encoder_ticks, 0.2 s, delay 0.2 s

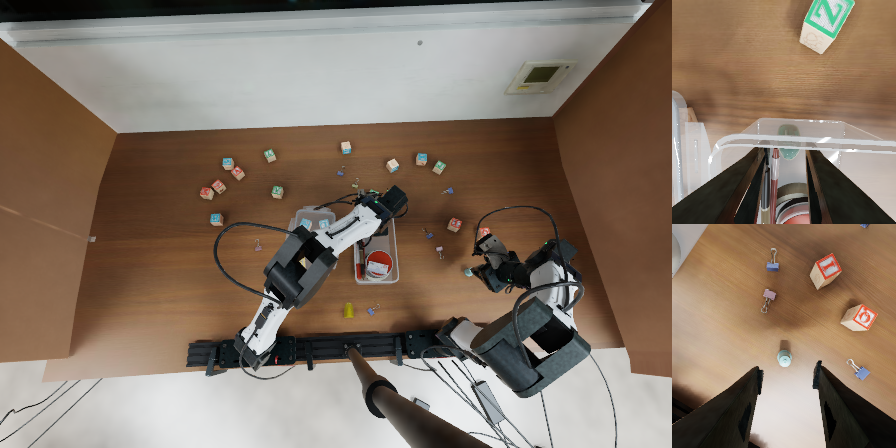R joints -52 78 43 -51 -24 -81, 191 -374 88, 35 21 -91, 52 -86 0, 48. L joints -48 128 95 -46 -12 -47, 341 -72 40, 26 1 -96, 2 -100 -1, 33. Camera 15 41 918, 36 -2 -93, -5 -100 0
1462,2934,2534,1470,1775,1126,48,1507,3508,3126,1521,1911,1518,33

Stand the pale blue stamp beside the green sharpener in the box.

1462,2934,2534,1470,1775,1126,49,1503,3378,3141,1440,1928,1505,32
